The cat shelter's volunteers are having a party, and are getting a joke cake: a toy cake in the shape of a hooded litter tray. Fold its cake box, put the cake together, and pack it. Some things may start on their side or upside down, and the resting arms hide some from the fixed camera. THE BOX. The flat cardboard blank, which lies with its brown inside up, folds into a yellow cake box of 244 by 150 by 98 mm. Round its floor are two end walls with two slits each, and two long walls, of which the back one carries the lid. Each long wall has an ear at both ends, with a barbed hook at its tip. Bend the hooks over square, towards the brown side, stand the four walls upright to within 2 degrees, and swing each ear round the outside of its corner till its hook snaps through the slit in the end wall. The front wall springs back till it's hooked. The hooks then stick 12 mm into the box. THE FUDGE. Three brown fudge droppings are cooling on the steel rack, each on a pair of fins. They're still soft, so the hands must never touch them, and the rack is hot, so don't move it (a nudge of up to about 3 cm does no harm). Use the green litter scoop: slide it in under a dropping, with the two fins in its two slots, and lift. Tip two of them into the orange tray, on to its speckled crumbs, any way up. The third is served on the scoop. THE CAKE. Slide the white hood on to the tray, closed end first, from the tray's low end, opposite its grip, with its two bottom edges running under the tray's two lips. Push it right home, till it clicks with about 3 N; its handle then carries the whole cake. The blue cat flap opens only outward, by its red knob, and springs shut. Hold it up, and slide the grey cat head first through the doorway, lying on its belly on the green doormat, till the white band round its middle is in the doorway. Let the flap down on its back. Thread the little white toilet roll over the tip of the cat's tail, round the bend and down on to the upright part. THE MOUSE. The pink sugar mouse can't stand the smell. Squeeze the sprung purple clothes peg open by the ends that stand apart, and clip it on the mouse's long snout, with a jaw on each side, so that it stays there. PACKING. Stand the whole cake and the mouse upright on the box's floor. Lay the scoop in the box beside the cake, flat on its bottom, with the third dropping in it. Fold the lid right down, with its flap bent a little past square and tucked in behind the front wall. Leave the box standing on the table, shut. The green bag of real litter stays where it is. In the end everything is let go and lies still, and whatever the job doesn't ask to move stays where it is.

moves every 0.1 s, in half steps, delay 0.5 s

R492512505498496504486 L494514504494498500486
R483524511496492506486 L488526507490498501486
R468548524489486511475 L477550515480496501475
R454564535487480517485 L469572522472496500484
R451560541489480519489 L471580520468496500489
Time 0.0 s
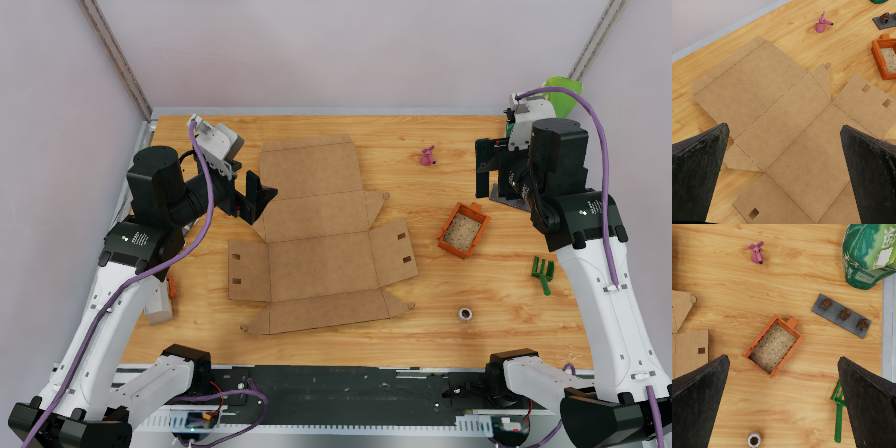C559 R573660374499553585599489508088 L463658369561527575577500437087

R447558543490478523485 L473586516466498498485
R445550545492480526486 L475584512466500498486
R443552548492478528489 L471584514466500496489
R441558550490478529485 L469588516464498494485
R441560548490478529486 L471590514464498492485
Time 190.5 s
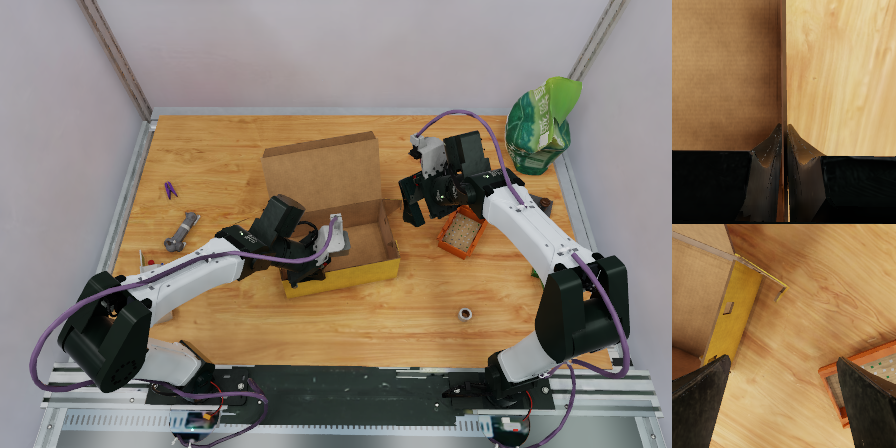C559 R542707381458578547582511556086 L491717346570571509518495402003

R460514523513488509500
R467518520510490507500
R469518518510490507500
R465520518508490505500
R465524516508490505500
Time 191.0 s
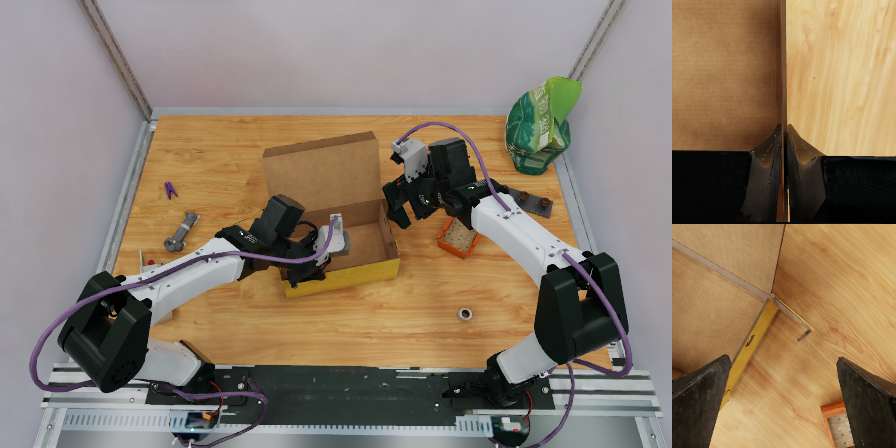C559 R533706384451570552575503566086 L491717346570571509518495402003

R465524518508490505500
R473520516508492505500
R479516517506494504500
R483516515506496504500
R485516515504496504500
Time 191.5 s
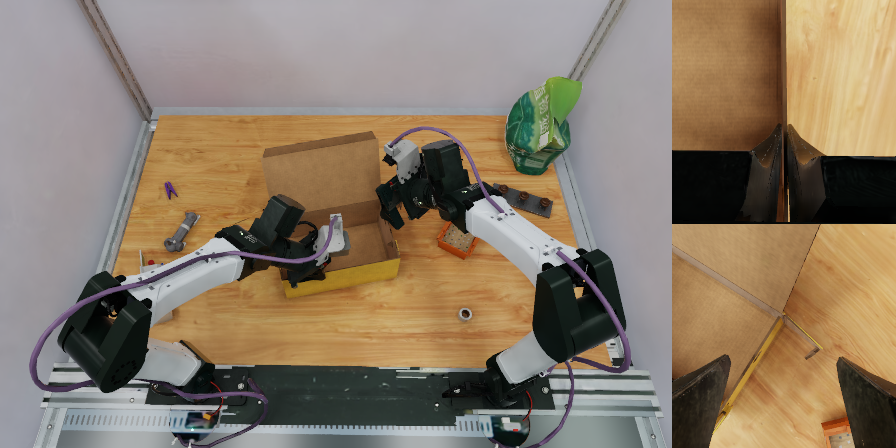C559 R529707385448567553572501569086 L491717346570571509518495402003

R485516513504496504500
R485516511504496504500
R485516511504496504500
R485516511502496506500
R485514511502494506500
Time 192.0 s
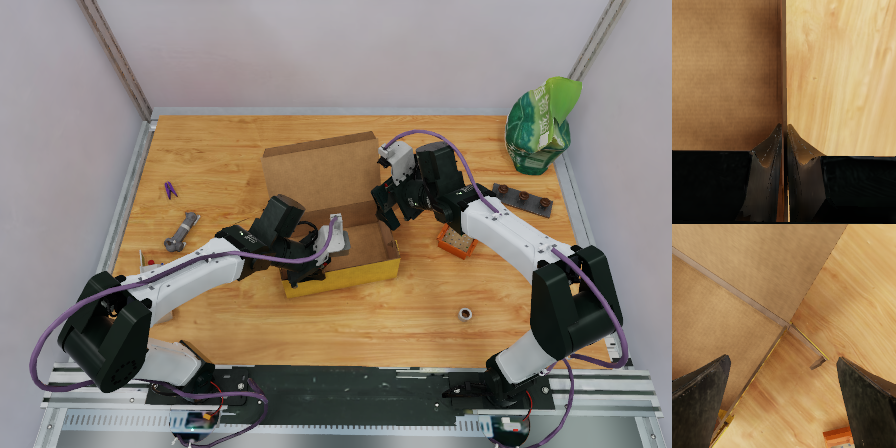C559 R527708386447566554571500570086 L491717346570571509518495402003

R483514513502494506500
R485514513502494506500
R483514513502494506500
R483512513504494506500
R483512513504494506500
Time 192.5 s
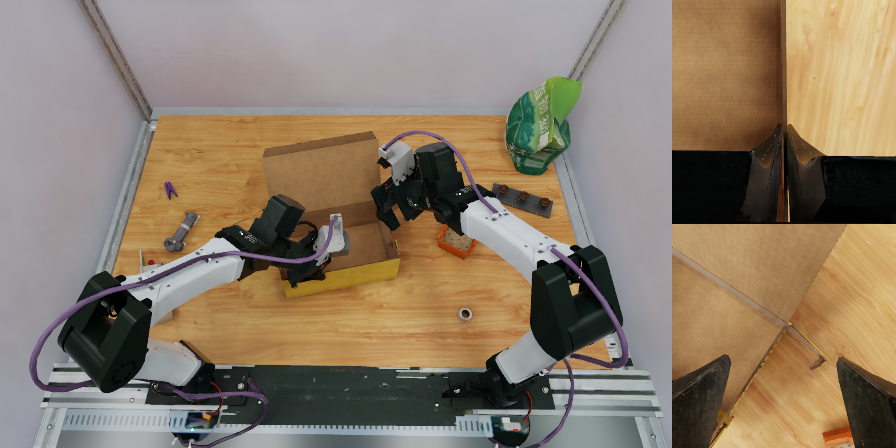C559 R527708386448566554571499570086 L491717346570571509518495402003

R485512513504494506500
R485512511504494506500
R485512511502494506500
R485514511502496506500
R485514511502496506500
R485514511502496506500
R485514511502496506500
R485514511502496506500
R485512509502496506500
R488508505502496506500
R490498503502496504500
R492494501502496504500
R492494501
R492494501
R492494501
R494494502
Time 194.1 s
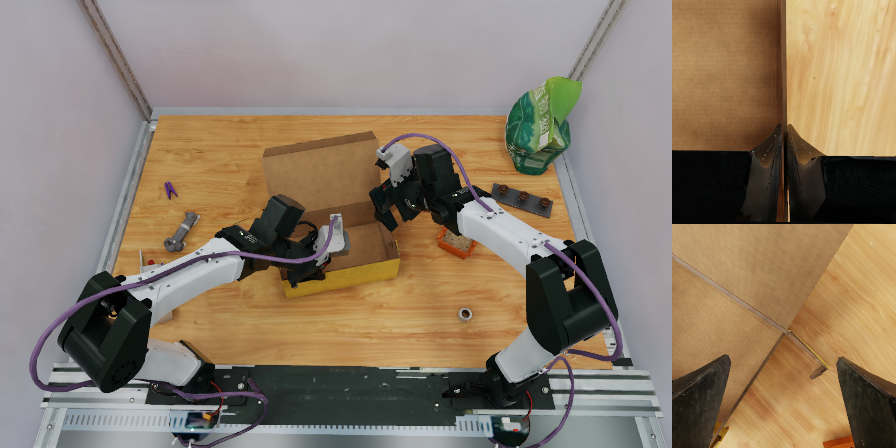C559 R526711387447565554571499570086 L491717346570571509518495402003

R494494502
R494494502
R494494504
R496494504
R496498504
R496502504
R496512504
R496524504
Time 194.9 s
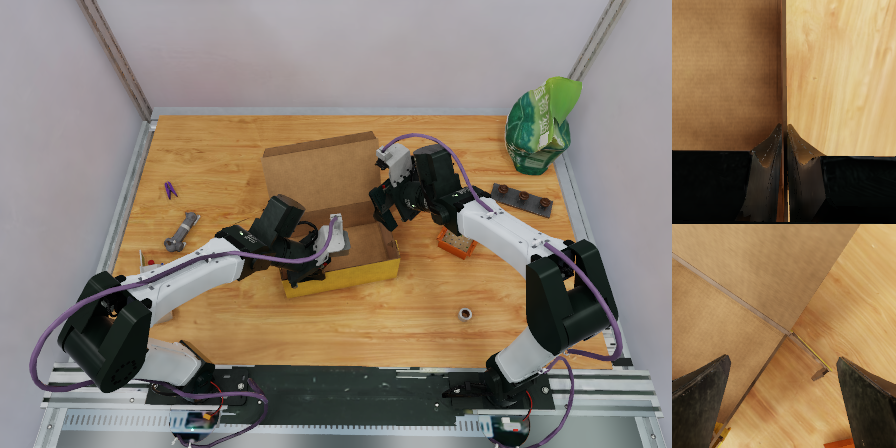C559 R526711387446565554570500571086 L491717346570571509518495402003

R496534502
R498536504
R496526506
R496516506
R496504506
R496500504
R496498498
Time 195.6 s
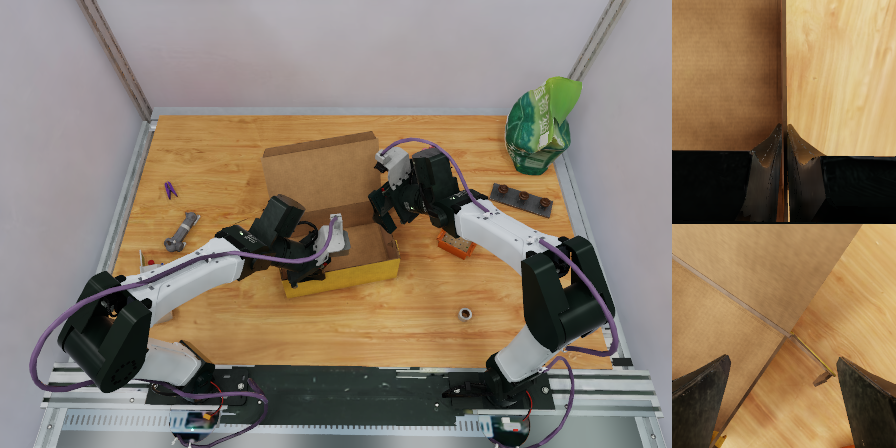C559 R526715387446565553570500571086 L491717346570571509518495402003

R498500494
R497500482
R498498474
R494492468502498502495
R492482467504500504495
